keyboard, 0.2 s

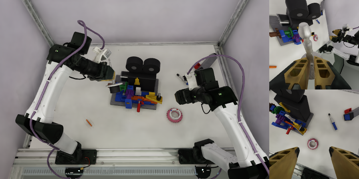R 223 745 397, -21 85 49, 95 6 32, 71. L -107 638 422, 69 72 7, 70 -64 -31, 9. Camera 966, -2 87 49, 100 2 0

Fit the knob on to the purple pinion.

R> r1 L> r1 x9
